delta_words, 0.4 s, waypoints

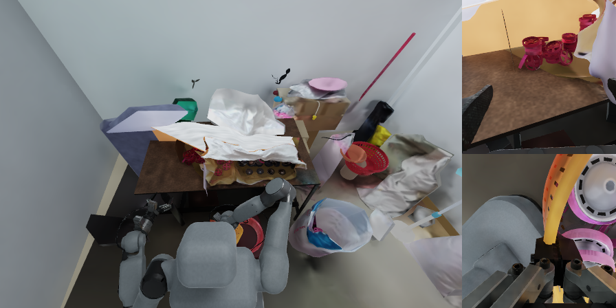R -110 1301 321, -27 96 -12, 60 26 76, 3. L -401 1003 504, 23 24 94, 97 2 -24, 100. Camera 1216, 0 78 63, 100 1 0

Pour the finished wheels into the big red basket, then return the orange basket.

R left 11 down 4 near 3 tipnear 1 cw 1 tipleft 1 close 3
